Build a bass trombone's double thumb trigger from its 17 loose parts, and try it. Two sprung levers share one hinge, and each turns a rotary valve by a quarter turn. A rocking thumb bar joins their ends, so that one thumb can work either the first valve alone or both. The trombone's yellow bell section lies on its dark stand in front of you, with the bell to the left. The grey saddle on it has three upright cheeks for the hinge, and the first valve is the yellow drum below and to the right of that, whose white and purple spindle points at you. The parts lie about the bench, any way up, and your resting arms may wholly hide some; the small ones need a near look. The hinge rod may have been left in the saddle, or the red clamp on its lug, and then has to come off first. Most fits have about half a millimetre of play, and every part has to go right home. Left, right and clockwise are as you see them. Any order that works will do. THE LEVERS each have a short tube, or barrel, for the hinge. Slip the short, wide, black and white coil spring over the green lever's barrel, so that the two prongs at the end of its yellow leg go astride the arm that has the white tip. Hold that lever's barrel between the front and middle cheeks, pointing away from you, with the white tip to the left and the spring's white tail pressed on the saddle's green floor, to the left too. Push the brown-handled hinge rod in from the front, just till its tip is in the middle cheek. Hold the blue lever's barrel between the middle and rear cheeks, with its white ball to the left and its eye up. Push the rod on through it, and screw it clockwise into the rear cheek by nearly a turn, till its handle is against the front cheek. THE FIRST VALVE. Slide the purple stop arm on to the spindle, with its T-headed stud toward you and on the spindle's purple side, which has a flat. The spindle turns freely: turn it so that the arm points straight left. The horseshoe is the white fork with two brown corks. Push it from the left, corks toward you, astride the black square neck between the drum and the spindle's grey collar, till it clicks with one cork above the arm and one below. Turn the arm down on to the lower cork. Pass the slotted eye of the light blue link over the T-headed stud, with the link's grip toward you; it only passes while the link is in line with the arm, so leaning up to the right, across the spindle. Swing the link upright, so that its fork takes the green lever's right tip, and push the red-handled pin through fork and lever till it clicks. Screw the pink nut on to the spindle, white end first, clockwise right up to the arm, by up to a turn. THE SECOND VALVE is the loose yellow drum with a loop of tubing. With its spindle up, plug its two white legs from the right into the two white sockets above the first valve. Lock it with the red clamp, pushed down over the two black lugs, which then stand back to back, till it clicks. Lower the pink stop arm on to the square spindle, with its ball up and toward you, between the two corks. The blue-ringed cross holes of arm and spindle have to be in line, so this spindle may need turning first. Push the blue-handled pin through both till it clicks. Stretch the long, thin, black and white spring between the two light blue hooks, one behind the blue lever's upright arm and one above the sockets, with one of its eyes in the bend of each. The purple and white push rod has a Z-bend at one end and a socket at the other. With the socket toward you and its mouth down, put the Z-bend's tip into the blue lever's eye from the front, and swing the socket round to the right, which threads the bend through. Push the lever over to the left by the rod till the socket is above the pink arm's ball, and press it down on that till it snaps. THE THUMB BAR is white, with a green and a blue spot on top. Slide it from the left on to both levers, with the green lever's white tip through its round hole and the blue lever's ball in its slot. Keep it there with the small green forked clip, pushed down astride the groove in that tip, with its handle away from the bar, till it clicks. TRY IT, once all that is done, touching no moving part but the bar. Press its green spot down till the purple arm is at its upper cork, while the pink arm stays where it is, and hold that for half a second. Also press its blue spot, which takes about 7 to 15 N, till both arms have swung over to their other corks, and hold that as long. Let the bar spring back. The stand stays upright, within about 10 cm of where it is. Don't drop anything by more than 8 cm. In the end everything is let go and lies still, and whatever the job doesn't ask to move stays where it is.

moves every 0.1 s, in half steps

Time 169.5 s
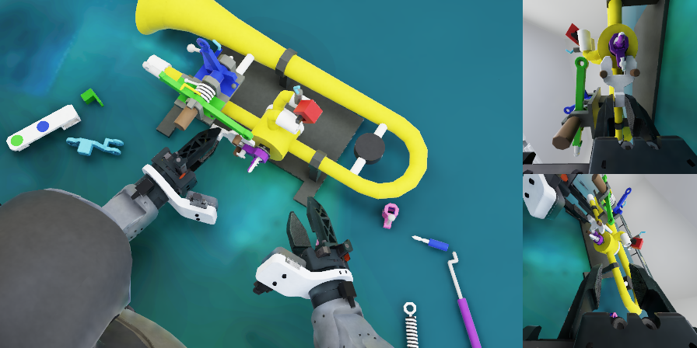C569 R511708320474514595553420527036e536669247 L486718350570500571499600501014e413704299

L504500513
L507502505
L512504501498500501490
L509502500
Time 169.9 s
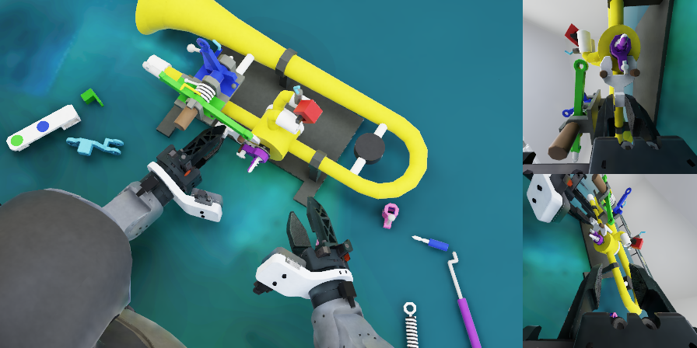C569 R511708320474514595553420527036e536669247 L487718351570500571499600500014e414704300

L510502497500502500490
L510500497500504500490
L509500500
L513500498500506500490
